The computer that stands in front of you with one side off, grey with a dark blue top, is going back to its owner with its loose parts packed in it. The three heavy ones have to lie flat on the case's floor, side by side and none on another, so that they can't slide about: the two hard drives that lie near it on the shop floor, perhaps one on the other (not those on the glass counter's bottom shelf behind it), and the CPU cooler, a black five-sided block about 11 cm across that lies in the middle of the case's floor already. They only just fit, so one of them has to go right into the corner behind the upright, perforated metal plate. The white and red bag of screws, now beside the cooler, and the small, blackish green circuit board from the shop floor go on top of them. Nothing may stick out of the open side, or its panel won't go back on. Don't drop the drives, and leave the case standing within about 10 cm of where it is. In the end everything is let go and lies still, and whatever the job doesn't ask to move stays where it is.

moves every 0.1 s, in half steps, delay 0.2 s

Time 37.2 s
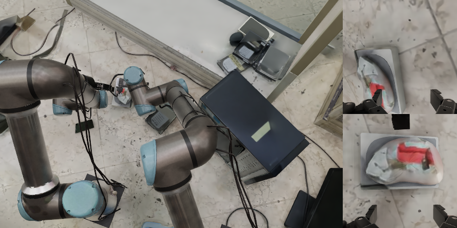C573 R466848387497599515514485598087 L428849392552584516416547526078

R496516499500500500460 L504516501499500498460
R494518500500500500460 L506518500499500498460
R492520500500500500460 L506520500500500500460
R492522502500500500460 L506522500500500500460
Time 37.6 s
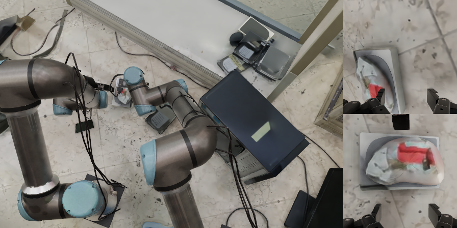C573 R465849387497599515514485598061 L429850392552584516416547526054

R494518502500500500460 L506518500500500500460
R496514501500502500460 L506514500500500500462
R496512501500502500461 L506512500500500500467
R496512501500500500474 L506512500500500500478
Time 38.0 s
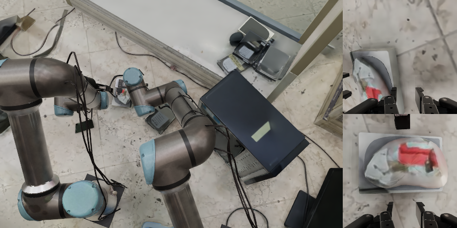C573 R464851387497599515514485598025 L429853392552584516416548526021

R494514502500500500486 L508514500500500500490
R494516502500500500492 L508516500
R492516500 L510516499
R490516501 L513516500
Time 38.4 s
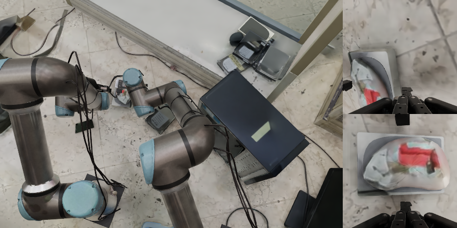C573 R464853387497599515514485598000 L430854392552584516416548525000

R490512501 L513512500
R490508501 L512508499
R490504501 L512504499
R490502501 L512502499
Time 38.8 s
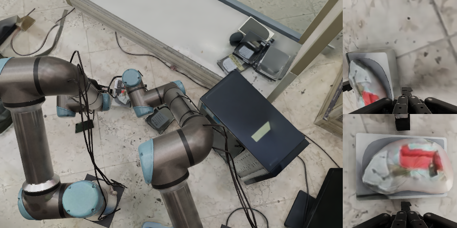C573 R463854387497599515514485598000 L431856392552584516416548525000

R490500501 L512502497
R490500501 L510502497
R492498500 L510502497
R491498498 L508500498
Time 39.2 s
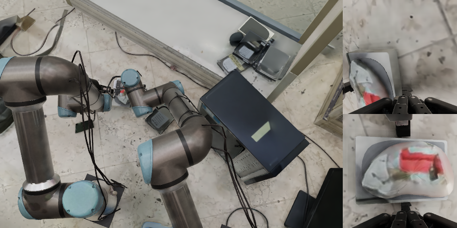C573 R461855387497599515514485598000 L432856392552584516416548526000

R491498498 L508500498
R491498498 L508500498
R489496499 L510500497
R487496498 L510500497
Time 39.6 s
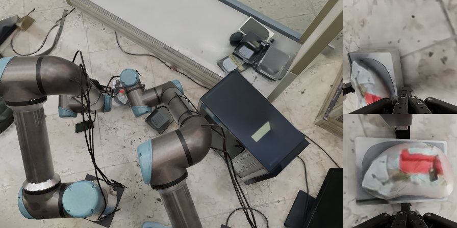C573 R461854387498599515514485598000 L433856392552584516416547525000

R487496498 L510500497
R487496498 L510500497
R487492498 L510494497
R487486498 L510488497
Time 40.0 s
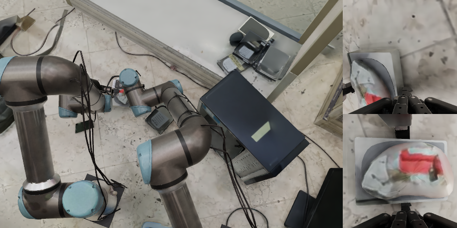C573 R461854387498599515514485598000 L433856392552584516415547525000

R489474497 L510478497
R489462497 L510466497
R487450500 L510456499
R487444500 L510450499
R487442500 L510446499
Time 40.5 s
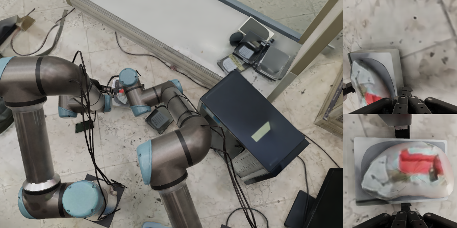C573 R461853387499599515514486598000 L433854392551584516415547525000

R487440500 L510446499
R487452500 L510458499
R487464500 L510470499
R487474500 L510480499
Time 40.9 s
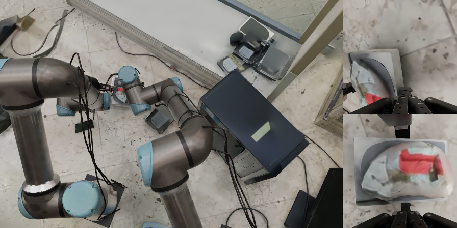C573 R461847387499599515514486598000 L433848392551584516415547525000

R487482500 L510488499
R487486500 L510492499
R487486500 L510494499
R487488500 L510494499
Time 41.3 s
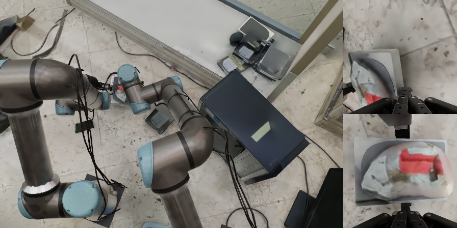C573 R461845387499599515514486598000 L433847392551584516415547525000

R487488500 L510494499
R487488500 L510494499
R487488500 L510494499
R487488500 L510496499
R487488500 L510496499
R487488500 L510496499
R487488500 L510496499
R487488500 L510496499
R493488490501502504500 L517496493499506498500
R500488477501506504500 L523496485499510498500
R505488467501508504500 L529496477499512498500
R508488462501512504500 L533494471501514498500
R511488459501512504500 L537494470501516498500
R511488459503514503500 L538494468501516498500
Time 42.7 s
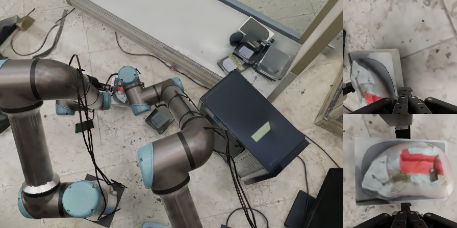C573 R462845384499599515517486598000 L434847390552584514416547527000

R513488459503514503500 L540494467501516498500
R510488464502512501500 L537494470501514498500
R510488464502512501500 L537494470499514498500
R511486466502512501500 L537494470499514498500
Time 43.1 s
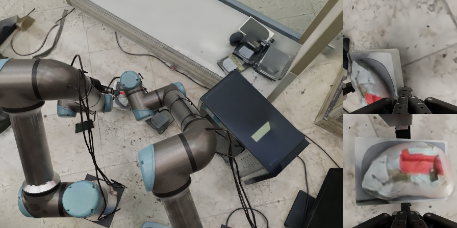C573 R465845379499599515523486596000 L437847386552584512418547533000

R512486463503512503500 L539494470499514498500
R511488461503512503500 L540496467499516498500
R513488461503512503500 L540496467501516498500
R513488461503512503500 L540496467501516498500
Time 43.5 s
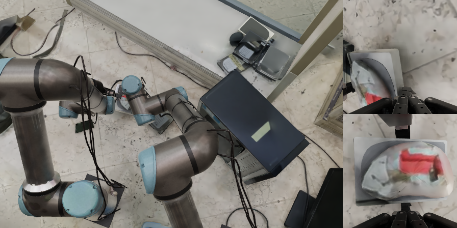C573 R468845374501599515528486595000 L440847383553584509419547537000

R514486463503512503500 L542494465501516498500
R513486465503512503500 L539494470501514498500
R515486466503512503500 L541494469499514498500
R516486468503512503500 L543494469499514498500
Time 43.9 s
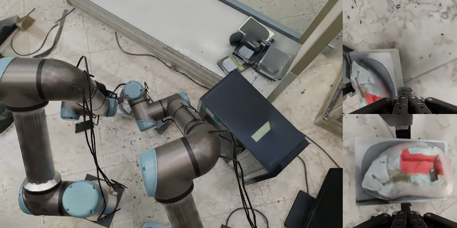C573 R470845369501599515533485593000 L444847379553584506422546542000

R518488468502512501500 L543496469499514498500
R519488465502512501500 L544496466499514498500
R519488465502512501500 L546496465499514496500
R519488465503512503500 L546496465499514496500
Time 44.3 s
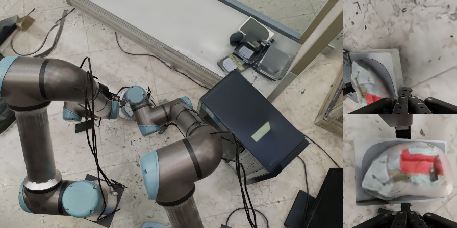C573 R473845364502599515538485591000 L447847376553585503424546546000

R521488467503512503500 L546496465499514496500
R520488469503512503500 L545494468501514498500
R520486469503512503500 L545494468501514498500
R523486470503512503500 L547494469501514498500
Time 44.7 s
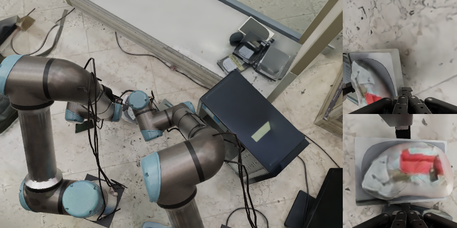C573 R477845359503599515543485589000 L451847372554584500427547549000

R523488470503512503500 L549496469499514498500
R525488472503510503500 L549496469499512498500
R525488472502510501500 L549496467499512498500
R525488472502510501500 L549496467499512498500
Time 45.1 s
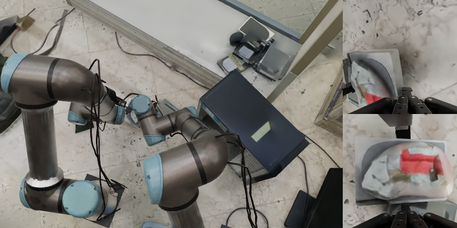C573 R481845355504599515547485587000 L456847369554584498429547553000

R525488472502510501500 L550496466499512498500
R522488475505510503500 L547496469499512498500
R524488476505510503500 L547496469499512498500
R524488476505510503500 L547496469499512498500
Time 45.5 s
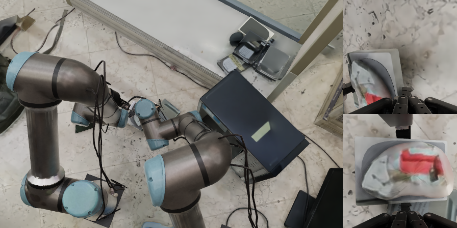C573 R485845350505599514551485585000 L460847366554584495432546557000

R527488477503510503500 L549496469499512498500
R529488477503510503500 L551496468499512498500
R531488476503510503500 L553496468499510498500
R531488476503510503500 L553496468499510498500
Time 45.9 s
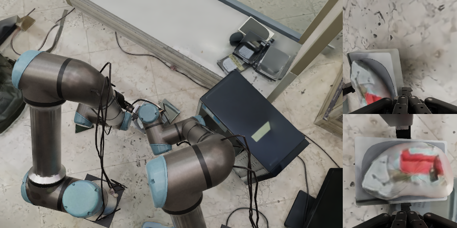C573 R489845347505599514554485583000 L465847363554584493435546560000

R531488476505510503500 L553496468499510498500
R529488477504510501500 L551496468499510498500
R529488477504510501500 L549498469499512498500
R529490477502510501500 L550498466499512498500
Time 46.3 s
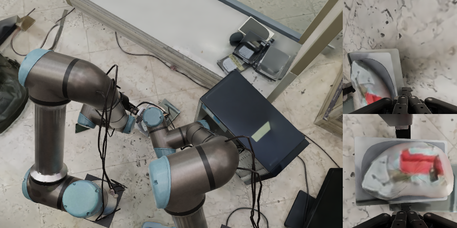C573 R493845343506599515558485580000 L470846360553584491437546562000

R529490477503508503500 L550498466498512499500
R529490477503508503500 L550498466498510499500
R529490477503508503500 L550498466498510499500
R529490477503510503500 L550498466499510498500
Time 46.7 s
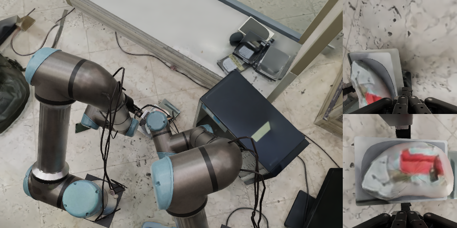C573 R497845339507599514561484578000 L475846357553584489440546565000

R529490477503510503500 L550500466499512498500
R529490477505510503500 L549500467499510498500
R529490477505510503500 L549500467499510498500
R529490477504510501500 L549500467499510498500
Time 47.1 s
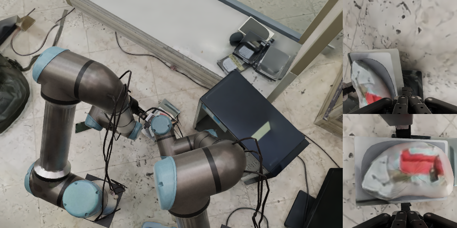C573 R502845335507599514564485575000 L480846354553584487443546567000

R529490479504510501500 L549498467499510498500
R529490479504508501500 L550498464498510499500
R529490477504508501500 L550498464498512499500
R531490476504508501500 L550500464498512499500
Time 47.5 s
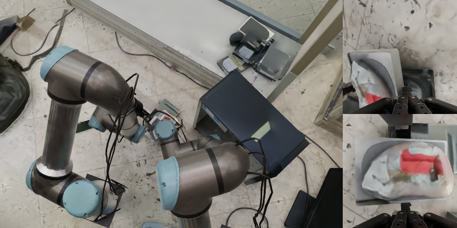C573 R506845331508599514567484572000 L485846351553584485445546570000

R531490476503510503500 L550500464499512498500
R527490479503508503500 L546500465499510498500
R525492480503508503500 L544500466499510498500
R525492480504508501500 L544500466499508498500
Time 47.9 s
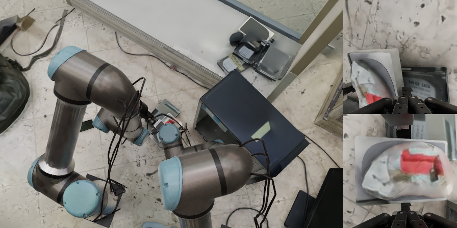C573 R510845327509599514570484570000 L490846348552584483448547572000

R525492480504508501500 L544500464499510498500
R527492479504508501500 L546500464499510498500
R529492477504508501500 L547500463499510498500
R529492477504508501500 L547500461499510498500
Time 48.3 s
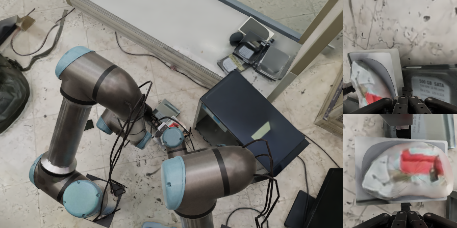C573 R514845323510599514572483568000 L495846345552584482451546574000

R529492477504510501500 L547500461499510498500
R529492477504508501500 L547500461499510498500
R529494479506508500500 L547500463499510498500
R529494479506508500500 L547500463499510498500
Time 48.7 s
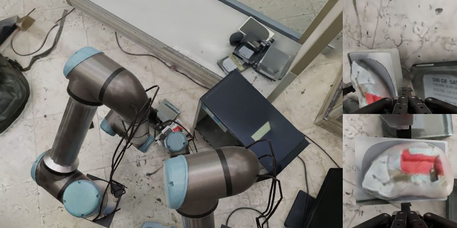C573 R518846319511599513574483565000 L500847342551584480454546576000

R532494480506508500500 L547500463499508498500
R532494480504508501500 L547502463499508498500
R532494480504508501500 L547502463499508498500
R531494478504508501500 L547502463499510498500
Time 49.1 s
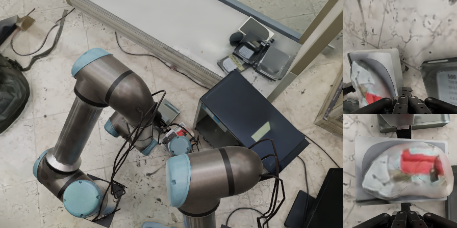C573 R522846315512598514576482562000 L505847338551583479457546577000

R531494478504508501500 L547502463499510498500
R532494480506508500500 L547502463499510498500
R532494482506508500500 L548502465499510498500
R533496484506508500500 L548502465499508498500
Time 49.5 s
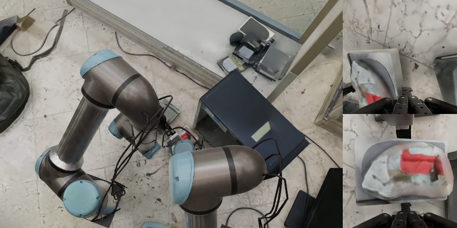C573 R527846311513598514578482560000 L510847335551583477460546579000

R535498483504508501500 L549502467499508498500
R535498485504508501500 L550502466499508498500
R535500485504506501500 L550502466499508498500
R537500483504506501500 L550502466499508498500
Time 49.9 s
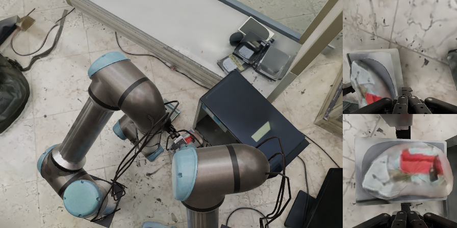C573 R531846308514598514580481557000 L515848332550583476462546580000

R537500485504506501500 L550502466499508496500
R533498486504506501500 L547502467499508496500
R534498488504506499500 L547502467499508498500
R534500488504506499500 L547504469499508498500
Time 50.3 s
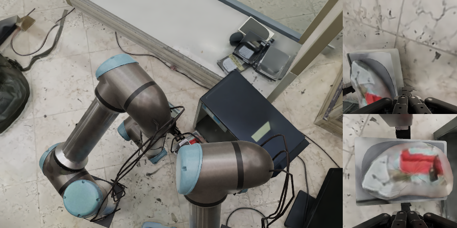C573 R536847305514598514582480554000 L520848330550583475465546582000

R536500489504506499500 L550504471499508498500
R536500489504506501500 L550504471499508498500
R538500489504506501500 L552504470499508498500
R538500489504504501500 L552504470499506498500
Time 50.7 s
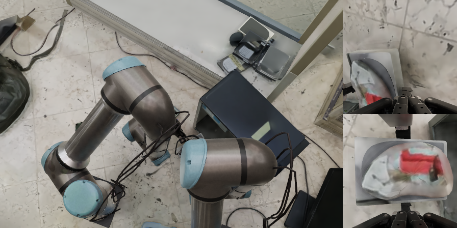C573 R540848302515598514583480552000 L525849327550583474467546583000

R539500491504504501500 L550504471499506498500
R535500492504504501500 L548504471498506499500
R533500492504504501500 L544504472498506499500
R529500493504504501500 L542504473498506499500
